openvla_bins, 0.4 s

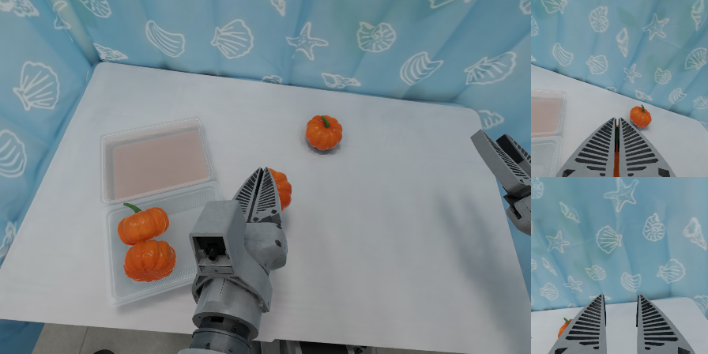R 391 -60 457, -14 -81 57, 94 6 32, 54. L -4 -1 448, 16 -64 75, 96 -6 -26, 4. Camera 560, 7 -43 -90

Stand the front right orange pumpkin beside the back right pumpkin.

128 128 128 128 128 128 114 165 105 142 128 139 143 5
